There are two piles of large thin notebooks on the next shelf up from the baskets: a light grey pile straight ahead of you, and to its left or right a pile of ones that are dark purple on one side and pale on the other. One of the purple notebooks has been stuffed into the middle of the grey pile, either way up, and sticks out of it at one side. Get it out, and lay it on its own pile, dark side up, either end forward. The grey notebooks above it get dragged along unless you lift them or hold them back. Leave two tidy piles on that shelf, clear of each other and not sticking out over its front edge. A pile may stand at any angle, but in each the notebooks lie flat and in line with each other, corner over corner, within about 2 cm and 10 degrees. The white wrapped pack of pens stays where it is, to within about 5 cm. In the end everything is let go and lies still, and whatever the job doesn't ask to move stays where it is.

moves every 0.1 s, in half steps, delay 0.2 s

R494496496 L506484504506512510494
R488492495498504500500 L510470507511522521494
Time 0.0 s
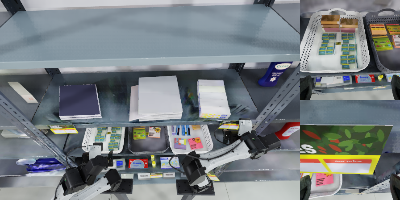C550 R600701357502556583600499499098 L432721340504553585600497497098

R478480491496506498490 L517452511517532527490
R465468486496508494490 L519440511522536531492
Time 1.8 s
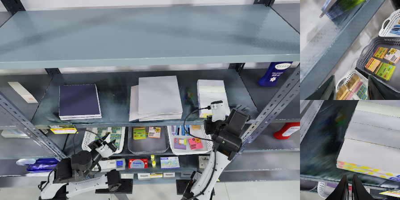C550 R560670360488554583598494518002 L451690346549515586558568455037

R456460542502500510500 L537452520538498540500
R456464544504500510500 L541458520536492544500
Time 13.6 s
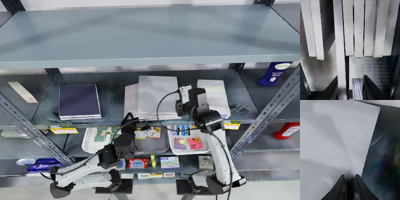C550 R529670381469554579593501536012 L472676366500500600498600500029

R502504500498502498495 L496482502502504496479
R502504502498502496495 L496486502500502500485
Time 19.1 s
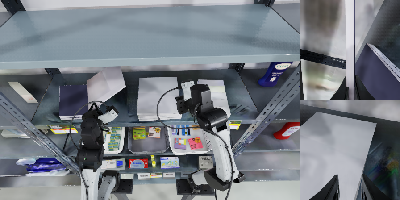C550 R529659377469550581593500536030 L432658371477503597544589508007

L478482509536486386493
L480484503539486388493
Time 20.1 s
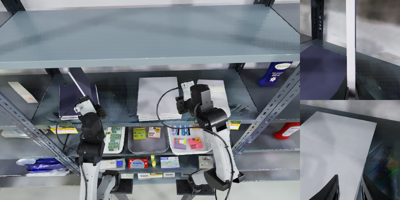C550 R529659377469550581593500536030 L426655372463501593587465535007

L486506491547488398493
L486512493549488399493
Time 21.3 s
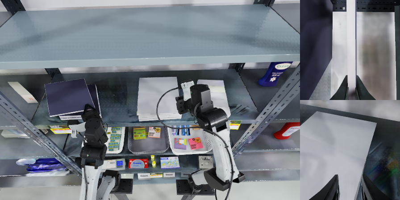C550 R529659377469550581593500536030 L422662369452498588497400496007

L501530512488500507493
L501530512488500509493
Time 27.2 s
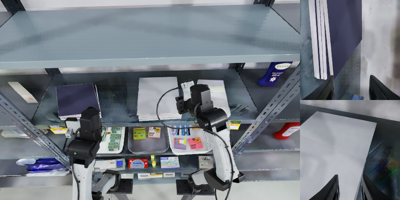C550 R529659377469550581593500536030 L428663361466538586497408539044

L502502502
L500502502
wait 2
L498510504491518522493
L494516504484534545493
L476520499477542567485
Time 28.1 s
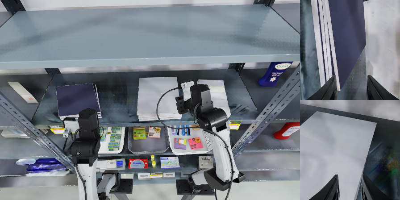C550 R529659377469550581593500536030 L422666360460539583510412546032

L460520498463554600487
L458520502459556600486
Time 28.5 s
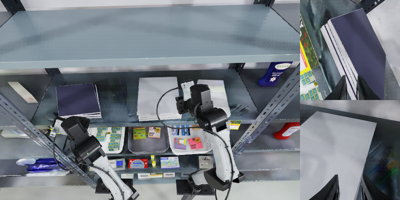C550 R529659377469550581593500536030 L407672357451537579547435560009

L441520525465534570500
L450520535476524547500
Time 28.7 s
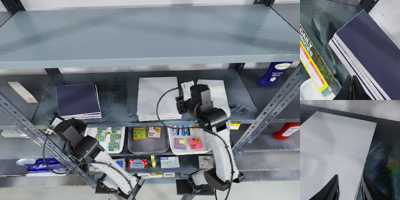C550 R529659377469550581593500536030 L402674356450535579564454561000

L456518534483514529500
L474506531491510516500
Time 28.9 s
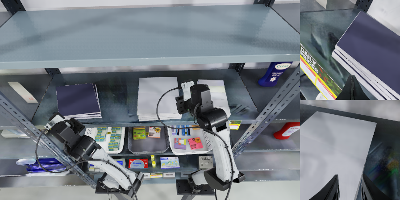C550 R529659377469550581593500536030 L396676359450534580573468560000

L481498527497506512500
L483494525498504508500
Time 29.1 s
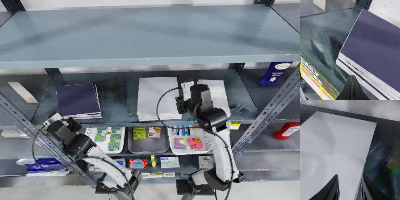C550 R529659377469550581593500536030 L394677362451535580576472558000

L485496527498502506500
L489494519
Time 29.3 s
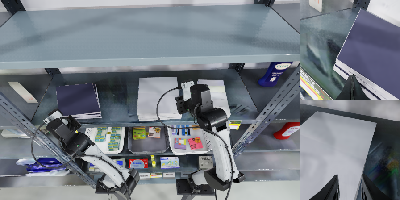C550 R529659377469550581593500536030 L392677364452534581577473558000

L495492512
L500488506502502504500
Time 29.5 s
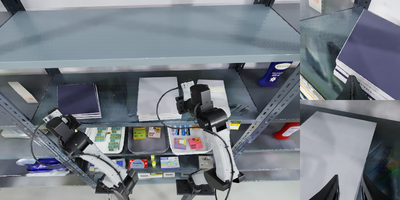C550 R529659377469550581593500536030 L391678365451535580577474559000

L502486506504504506500
L514486493504506506500
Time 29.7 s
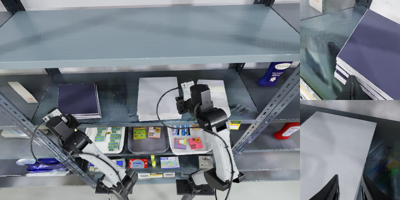C550 R529659377469550581593500536030 L391679365450536579577475559000

L523486481504508504500
L534480468502510502514
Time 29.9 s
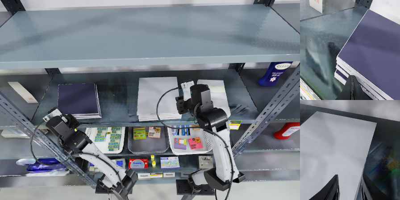C550 R529659377469550581593500536030 L390678365450535579577475559000

L544468456502508504510
L542446458504508510516
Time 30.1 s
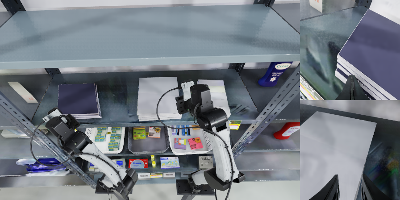C550 R529659377469550581593500536030 L392680363451537579576473559003

L536426464507506514508
L527438481507506514505
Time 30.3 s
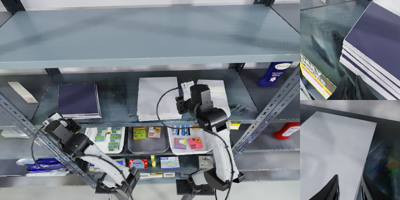C550 R529659377469550581593500536030 L394679359452539578575472560015

L522454493507508514500
L518468497504508510500
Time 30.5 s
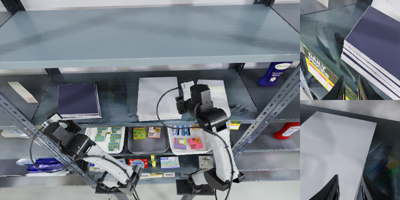C550 R529659377469550581593500536030 L396675356451537579575473560019

L514472497504506508500
L514472497504506510500
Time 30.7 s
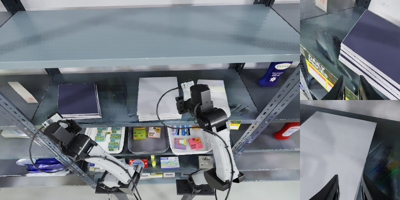C550 R529659377469550581593500536030 L396674356451536579576473559019

L512472499504504510500
L510478500502504508500
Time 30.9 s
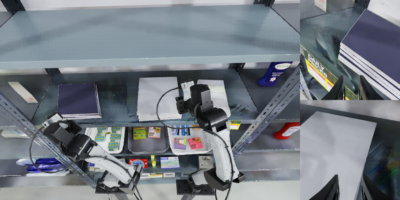C550 R529659377469550581593500536030 L397674356452536580577473558019

L508484500502502506500
L504492500
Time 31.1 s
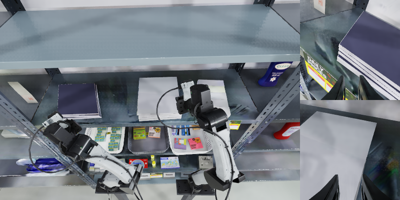C550 R529659377469550581593500536030 L397672356452534581578474558019

hold
hold
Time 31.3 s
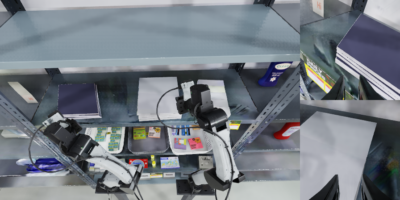C550 R529659377469550581593500536030 L398671356452533581578475557019

hold
hold
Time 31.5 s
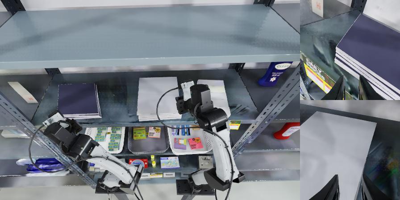C550 R529659377469550581593500536030 L398671356452533581579475557019

hold
hold
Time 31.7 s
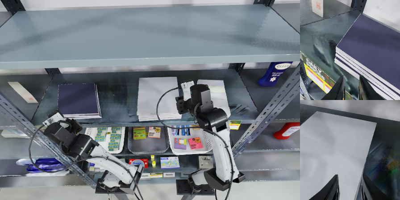C550 R529659377469550581593500536030 L398671356452533581579475557019

hold
hold
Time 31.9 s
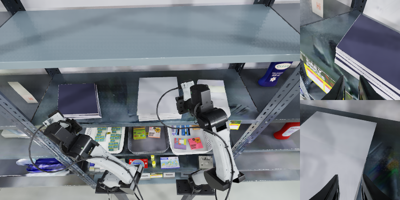C550 R529659377469550581593500536030 L398671356452533581579475557019

hold
hold
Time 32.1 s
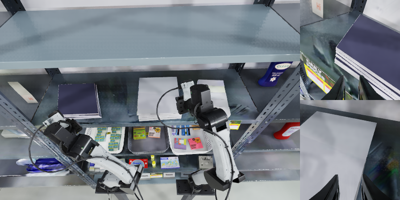C550 R529659377469550581593500536030 L398671356452533581579475557019

hold
hold
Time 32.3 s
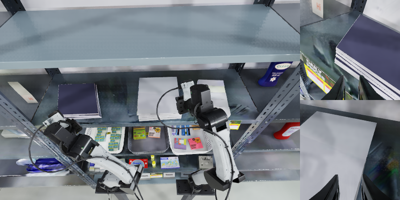C550 R529659377469550581593500536030 L398671356452533581579475557019

hold
hold
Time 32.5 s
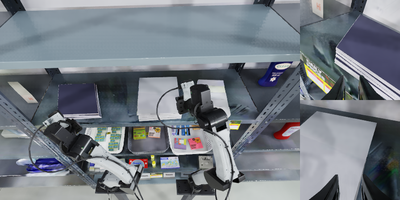C550 R529659377469550581593500536030 L398671356452533581579475557019

done
